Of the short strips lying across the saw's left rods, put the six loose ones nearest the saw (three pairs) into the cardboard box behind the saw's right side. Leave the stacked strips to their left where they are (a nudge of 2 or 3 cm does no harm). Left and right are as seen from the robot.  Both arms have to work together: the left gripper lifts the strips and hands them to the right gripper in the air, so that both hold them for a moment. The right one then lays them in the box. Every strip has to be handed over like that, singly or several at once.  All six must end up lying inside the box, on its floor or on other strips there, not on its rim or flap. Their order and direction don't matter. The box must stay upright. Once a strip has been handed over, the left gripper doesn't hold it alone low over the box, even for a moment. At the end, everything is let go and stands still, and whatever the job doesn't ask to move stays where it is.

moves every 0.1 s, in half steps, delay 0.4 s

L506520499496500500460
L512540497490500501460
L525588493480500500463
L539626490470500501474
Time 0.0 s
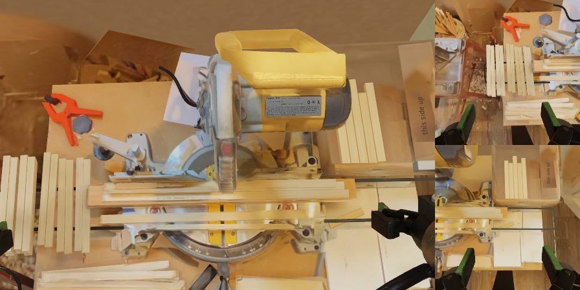C572 R575727300497588548600500507090e570686149 L396726290498586551600500504090e420685141

L550656487462500500485
L555670490460500502495
L557674492460500500500
L557674496460498500500
L555676498456498499500
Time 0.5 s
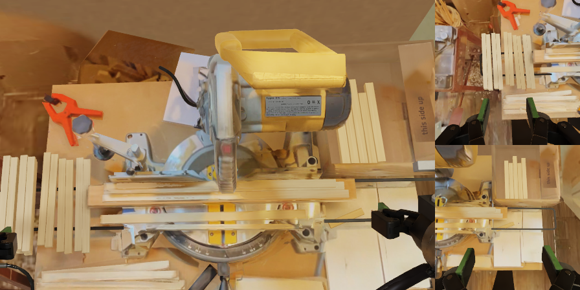C572 R575727300497588548600500507090e570686149 L399738288498591541600501503052e420682144

L552678499452498501500
L540660506464494500500
L529642513478490500500
L514610520490488499500
L502586520496486498500
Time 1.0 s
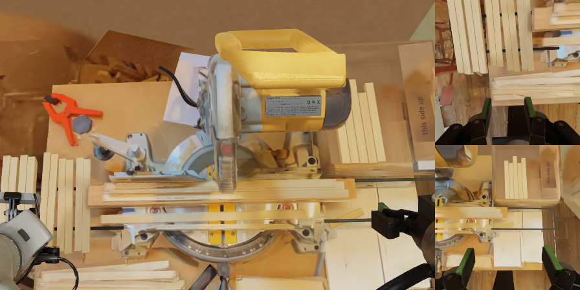C572 R575727300497588548600500507090e570686149 L408770284497599515600503501049e419669160

L496560518498488498500
L492540515500488500500
L493520513502492500500
L495506514504494500500
L497498514504496500500
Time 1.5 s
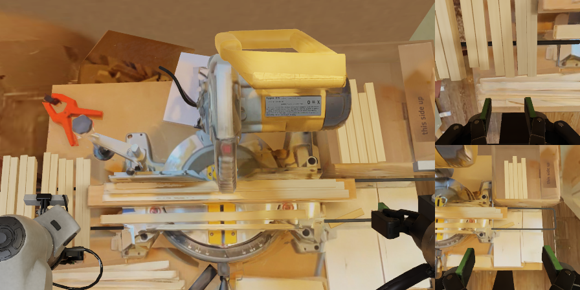C572 R575727300497588548600500507090e570686149 L412794284497600502600503504049e417659187

L499496514
L499496512
L499496512
L499496512
L499496512
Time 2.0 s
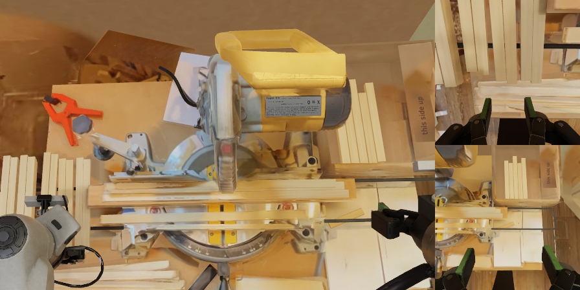C572 R575727300497588548600500507090e570686149 L411798284497600501600503506049e417658193

L499496512
L497496510
L499498506
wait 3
L500514500
L500526498
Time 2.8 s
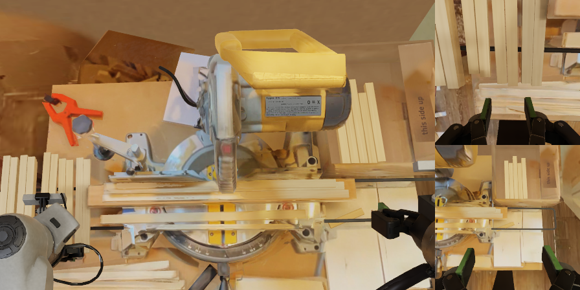C572 R575727300497588548600500507090e570686149 L411798286497600502600503508049e417658194

L500544496
L499556494
L499558494
L497554494
L495540508
L494526521
L494512534
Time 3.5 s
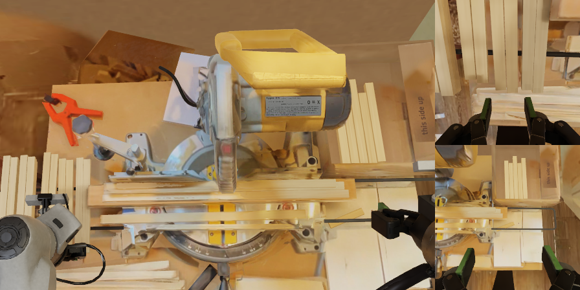C572 R575727300497588548600500507090e570686149 L411803286497600503600502508049e416658199

L494506542
L494504536
L493504525
L495504514498500504460
L495502506498500504460
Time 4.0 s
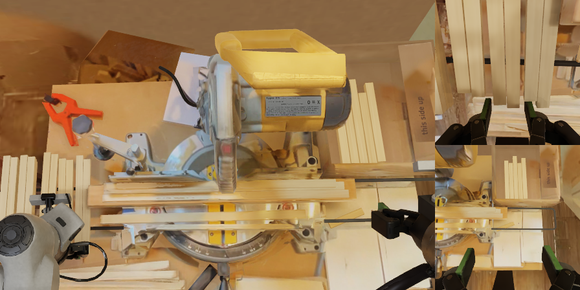C572 R575727300497588548600500507090e570686149 L411809289498600503600502509049e415659209

L496502502498500502460
L496500500500502502464
L496500498500502502466
L496500498500502502467
L497482490500502502467
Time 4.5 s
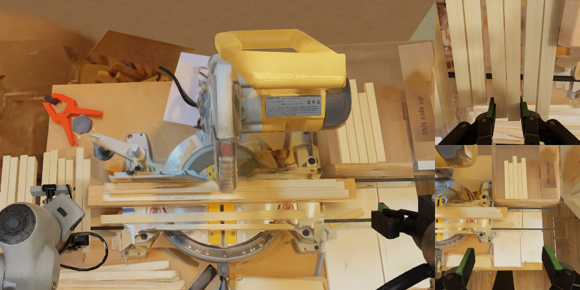C572 R575727300497588548600500507090e570686149 L410809293497600503600502509034e415659213

L498464482
L499432472
L502402462
L524366442498510498490
L546342424498520496490
R500512500496508502500 L577354418501536494490
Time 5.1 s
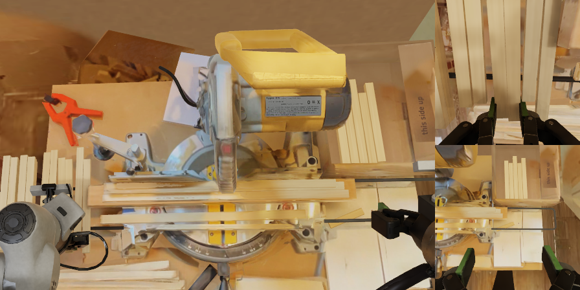C572 R575727300497588548600500507090e570686149 L410808293497600503600503509033e415659211

R498524502494516503500 L595378417505546492490
R496552504485534505500 L608422425505558492490
R493574505479548506500 L614458431503568494490
R495592508475560507500 L619484440503574494490
R497600510473568509500 L624498447500576496490
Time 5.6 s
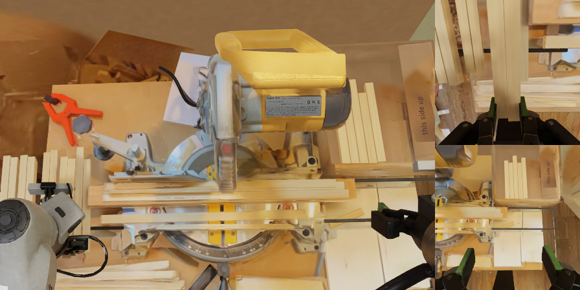C572 R575727300497588548600500506090e570685150 L416787287498600501600502502033e417659187

R497602512471570509500 L623504455500578496490
R493600513471572511500 L621506462500578496490
R487594513471572511500 L619508474500578496490
R481586512473572511500 L618510484500578496490
R467582509474572513500 L627514501500578496490
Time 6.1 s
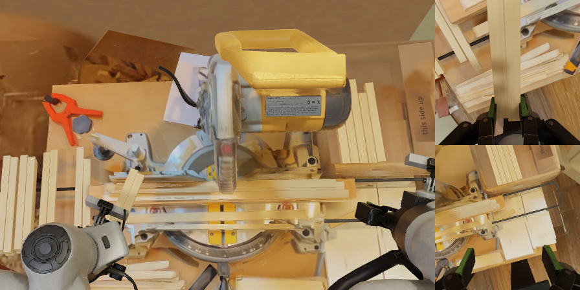C572 R573741299505594535597504476090e563679157 L438780279501600504593501462033e412663172

R455580505478572516500 L635516514498578496490
R438578498482572518474 L634520528496578496490
R425574490484574518474 L631524538496578496490
R415568485486574519476 L620526543496572496490
R410562481488574517486 L610524542496564498490
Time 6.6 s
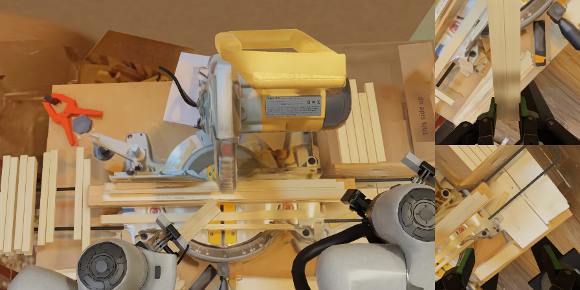C572 R569760298509599514577502437090e556668172 L460781275503600505566502425033e409662178

R412560479490568515500 L603520535496548498490
R416560479493562513500 L597512530496534500490
R421560482497548510500 L578508522496524500490
R423560484500534504500 L561504516498518500490
R439548488500524502500 L535502510498514502490
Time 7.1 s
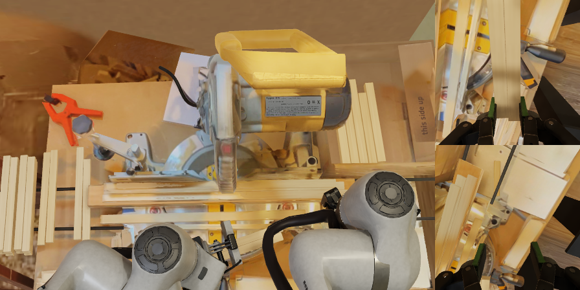C572 R554773295500600501543501410064e554664183 L482784281507600504529501404033e416658196

R451538491500518500500 L515500506500510502490
R470522497502512500500 L504498502500510502490
R484510500502508500500 L498496500500508502490
R492504501502506500500 L496494500500508502490
R494502501502506502500 L496494500500508502490
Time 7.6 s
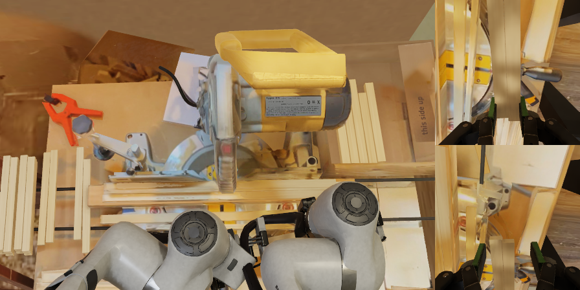C572 R541784291495600498520499402064e553663187 L495786284508600501520500402033e423659207

R494500501502506500500 L496496500500508502490
R494500501 L496496500500508502490
R496500502 L496496500500508502490
R496500502 L496496500500508502490
R496500502 L496496500500508502490
R496500502 L496496500500506502490
R496500502 L494496497
R496502500 L494498497
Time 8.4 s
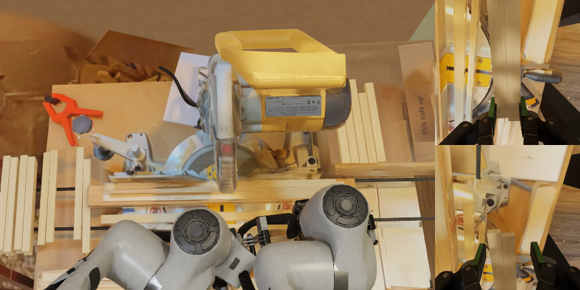C572 R539786291495600498518499402064e553662189 L495786284509600501519500402033e423659208

R496502500 L494498497
L494498497
L494498497
L494498497
L494498497
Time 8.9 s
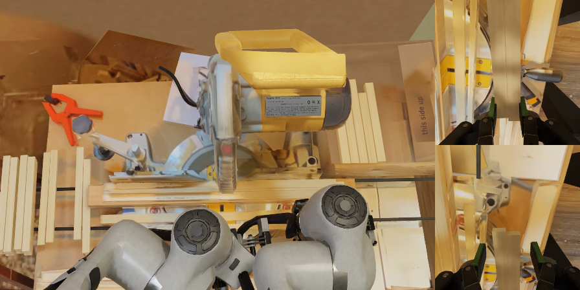C572 R538786291495600499516500401064e553662189 L495786284509600501516500401033e423659208

L496496498
L498496498
hold
hold
hold
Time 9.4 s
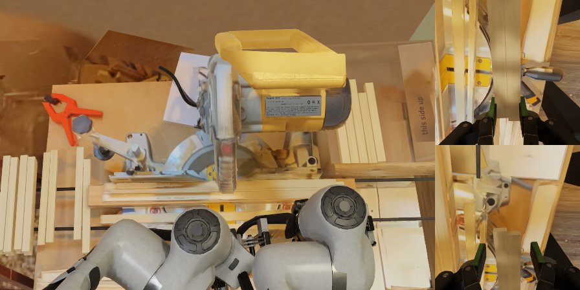C572 R538786291495600499516500401064e553662189 L495786284508600501516500401033e423659208

R500498502500500500460
R502498504500500500460
R502498504500500500460
R502498504500498500460
R502498504500498500460
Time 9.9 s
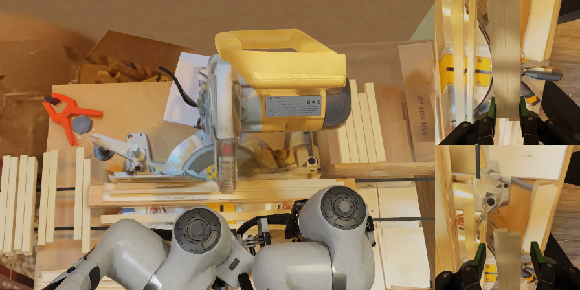C572 R538786291495600499516500401063e553662189 L495786284508600501516499401033e423659208

R502498502500498500466
R500498502500498500466
R500498502500498500467
hold
hold
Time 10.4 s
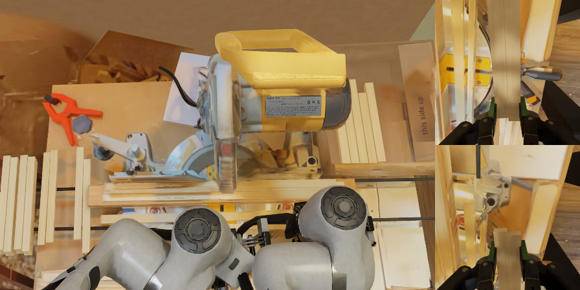C572 R538786291495600499516500401033e553662189 L495786284508600501516499401033e423659208

L498500500500500500521
L498500500500500500521
R520498504 L486492497500500500521
R539498508500494500490 L474486495500500500514
R588498521502482502490 L439486484500484502516
R635496532504470502490 L408490472500468502512
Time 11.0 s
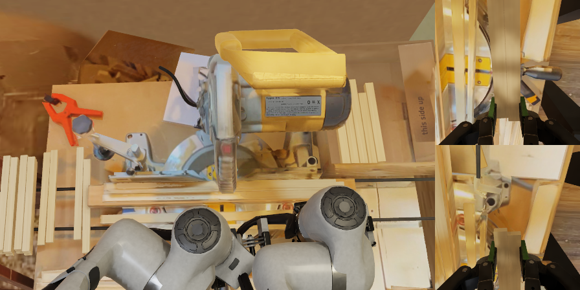C572 R538786291495600499516500401033e553662189 L495785284508600501516500401036e423659207

R670494546506456503490 L372496458500448504512
R681496555506446505490 L348496450499436506500
R680498565508440505490 L335498461499428506500
R675496575507436507490 L332500474501426506500
R656500603507432507490 L352504497504424504484
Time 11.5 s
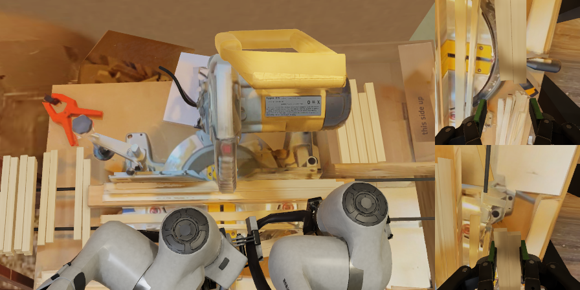C572 R549785295494600501524502403033e554662191 L488783283506600500523499403064e419658202

R640504625505428507490 L372508509504424504484
R605510654503426506490 L391512523504424504488
R577518671501424506490 L398516532504424504500
R541524683499426508490 L401518544502424504500
R517528687495428510490 L400522554504424504500
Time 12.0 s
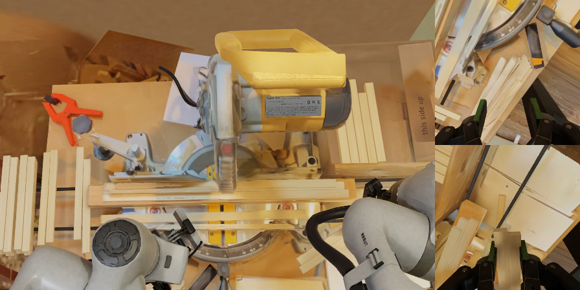C572 R579782307490599506556511418033e561659203 L460782279503600501561499421057e411659186

R492528690495432512490 L405526559504424504500
R480526691495436512490 L411530563504424502500
R470526692495440512490 L423534562504424502500
R466526692495442510490 L433536563502424502500
R469526684495444510490 L435548564502442502500
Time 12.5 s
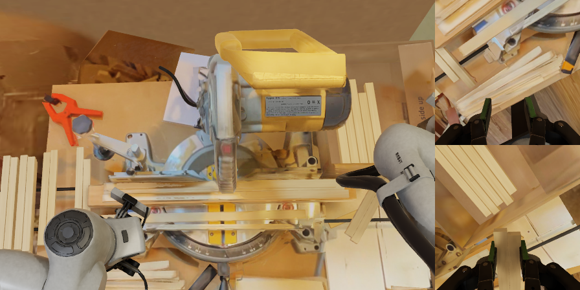C572 R589782337485599506585516450033e571661231 L440783284500600502590501456050e413660183

R476526676495448508490 L437560566502460502500
R488528652495454506490 L452570555502472502500
R496528632496460504490 L465578543500478500500
R506526599496468502490 L482568534500484500500
R510522573496474500490 L491556529502488500500
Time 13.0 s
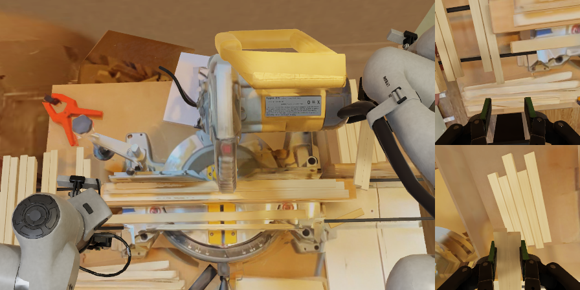C572 R579784370477597500596522483033e576675259 L425787292497600502600503496050e416659190

R518518544496482498490 L495538526502490500500
R520514524496488498490 L498524524504492500500
R521512508494492495490 L498516522504494498500
R522510500494494495490 L498512522504494498500
R521510496494494495490 L496512520504494500500
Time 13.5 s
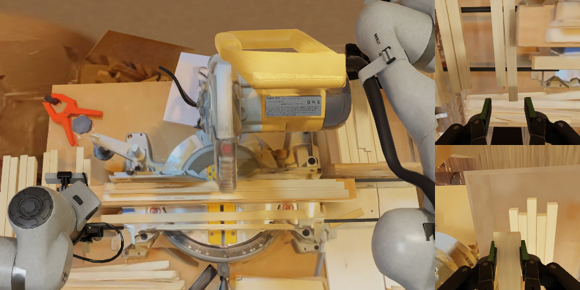C572 R574786390474597496597526502033e578692276 L420796295496600501600504505050e416658202

R521512494494494495490 L498512520504494500500
R519512492494494495490 L498512518504494500500
R519514490494494495490 L498514518504494500500
R519514490494494495490 L498514518
R519514490494494495490 L498514518
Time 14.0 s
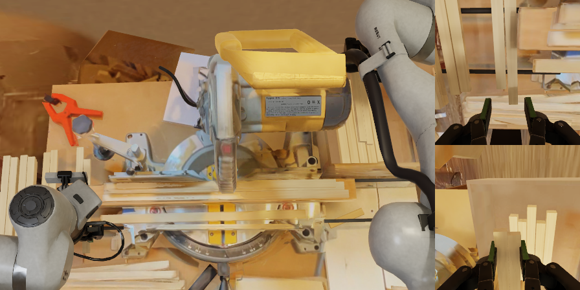C572 R574786393474596496596526504033e578696279 L420797296496600501600504506050e416658204

R521514490494494495490 L498514518
R521514490494494495490 L498514518
R521514490494494495490 L499512514
R519514490494494495490 L501510510
R519514490494494495490 L501506506
R519512494496496496490 L502502504
R517510494496496498490 L502500504
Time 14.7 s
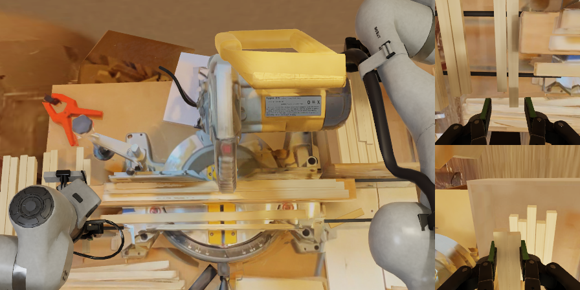C572 R574786393474596496596526504033e578696279 L419798297496600502600504508050e416658205

R517508494496496498490
R517508494496496498490
R517508496
R517508496
R517508494
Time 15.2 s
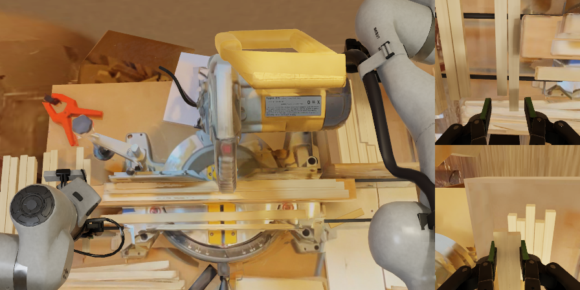C572 R575786393474597495597526504033e578697279 L419799298496600502600504509050e416658207

R517508494
R515508493
R515508493
R517508494 L496510500
R517508494 L494522499500502500500
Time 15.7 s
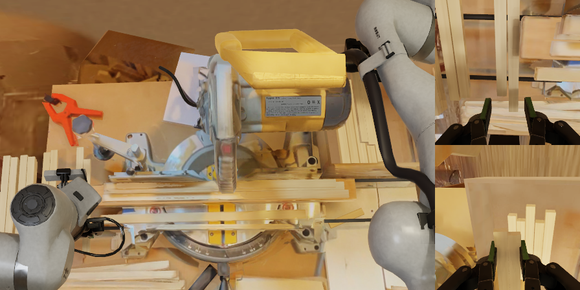C572 R575786393474597495597526504033e579697279 L419799298496600503600504509050e416658208

R515534493 L494534497
R513560493 L494544495
R509592495 L496550496
R506616497 L498550496
R504620498 L500540498
R504616498 L502528500
R506590499 L500516500500500498460
R508566497 L500506502500500500460
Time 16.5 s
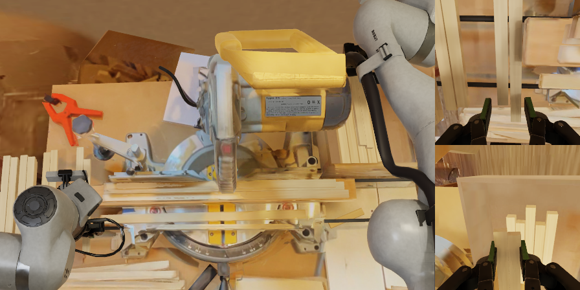C572 R575793392474596493596526504033e579700281 L418805299496600503600504508050e416659213

R510542497 L500502500500500500460
R512526497 L500498500500500500464
R512516497502498496514 L498498500500500500466
R512510497502498496512 L498498500500500500466
R513510495500498496512 L497484492500498500466
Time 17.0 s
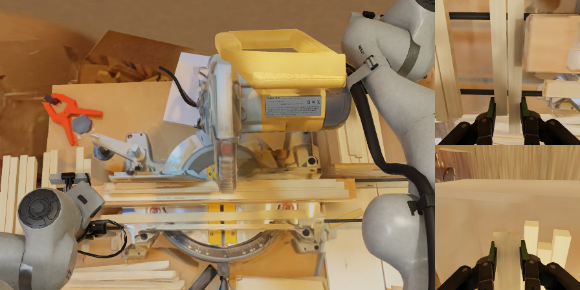C572 R573810392474596493596526504033e579706284 L419809299496600502600504508034e415660219

R511510495500498496507 L498468484
R511486495 L499434474
R513462495 L498404464498496500490
R518408478 L511370429498504496490
R524362458 L527348398499514494490
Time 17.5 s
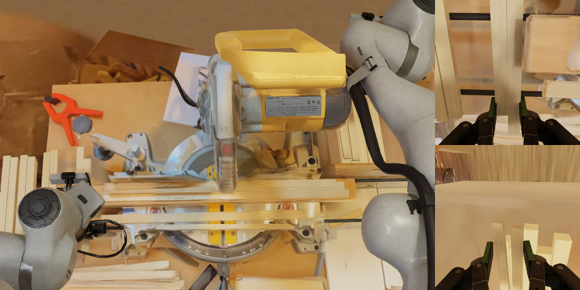C572 R573811393474596493596526504045e579707284 L419809299496600503600504508033e416660217

R538354405497510494500 L554356383501528490490
R549368358495524491500 L577374375503540490490
R556414311491542491500 L592414391503554488490
R555452281491554489500 L596448409503566490490
R553480266491560489500 L604478426501574490490
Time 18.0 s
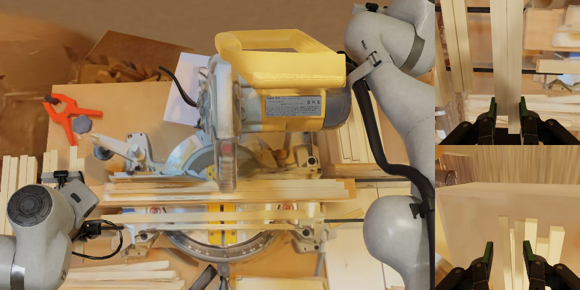C572 R574800394475597495597526505045e578701281 L419794294496600500600504507033e416659200

R548498252491562489500 L611494437499578490490
R541506245491566489500 L616504448499578492490
R536500250493568489500 L617506454499580492490
R519488263497572488500 L616508466499580492490
R504480271497576486500 L615510476499580492490
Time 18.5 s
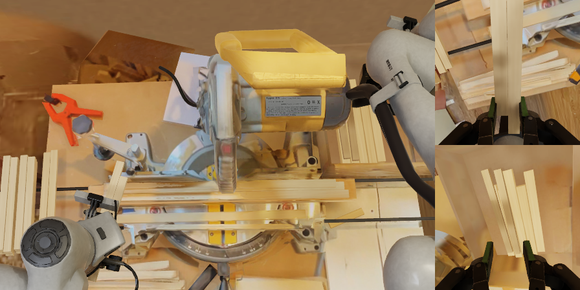C572 R584783370480598498596520482045e577677260 L435780281498600504596503474033e413663174

R472476282497576486500 L628514491497578492490
R449476292497576486500 L642518505497578492490
R410478318497574486519 L649522522495578491490
R380480341497572488519 L647526533493580493490
R355484368497570488517 L637526538492572495490
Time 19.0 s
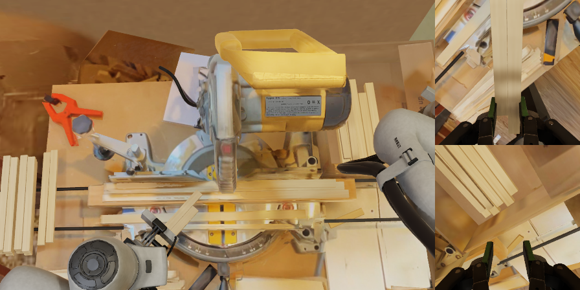C572 R588784332485599499582512443045e571662232 L455780276501600506574503432033e408662177

R343486387497568490507 L627526539492566495490
R345492403497566492500 L617522532492550495490
R354500414497564494500 L610516526494536495490
R384516434496550496500 L589510517494524497490
R409532448498538498500 L569504509494518497490
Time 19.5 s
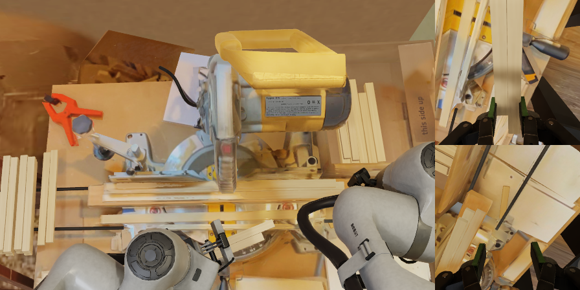C572 R568781305491600499551503414064e562659203 L478783280505600505536503407033e414659193

R441534466498528500500 L542502504496512498490
R464532480500522500500 L522498500496510500490
R483522490502516500500 L508498497496508500490
R492516495502510500500 L505496494498508500490
R498510498502508502500 L503496492498508500490
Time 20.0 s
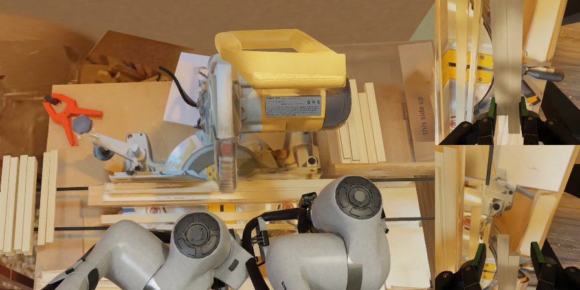C572 R541782293495600498524500403064e557661189 L495786285507600503520501402033e423659207

R500508498502508502500 L501496492498506500490
R500506498502506502500 L501496492498506500490
R500506498500506502500 L501496492498506500490
R500506496500506502500 L501496492498506500490
R500506496500506502500 L501496492498506500490
